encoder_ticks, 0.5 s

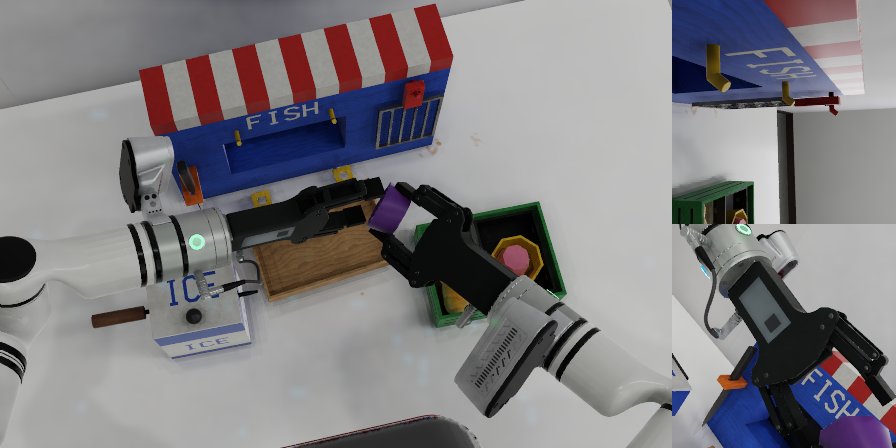R joints -13 108 48 103 12 -1 147, 375 -46 209, 80 55 -24, 57 -59 57, 44. L joints -38 -98 -64 -46 45 -66 18, 389 -11 220, 13 -96 -24, 1 -24 97, 61. Camera 99 70 1032, 32 -6 -95, -19 -98 0
1897,3280,2597,3225,2184,2035,3720,44,1613,937,1315,1523,2563,1298,2254,61

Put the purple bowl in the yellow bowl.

1898,3280,2597,3225,2183,2035,3720,33,1594,915,1316,1550,2567,1299,2263,34
